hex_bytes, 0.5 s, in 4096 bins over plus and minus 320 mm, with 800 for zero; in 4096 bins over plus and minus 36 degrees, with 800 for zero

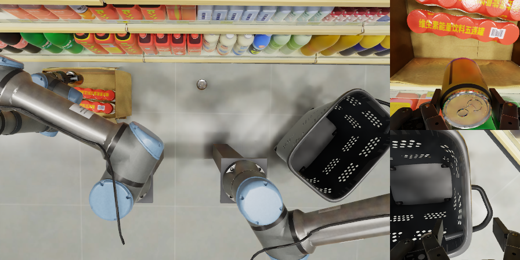R 876 1051 26, 0 100 0, 68 0 74, 66. L -594 1308 185, -1 98 20, -100 0 -5, 64. Camera 503, 2 100 -6, 100 -2 0

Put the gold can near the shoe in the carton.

7F18219828028017DF3F97A99AE83980580084BBAC
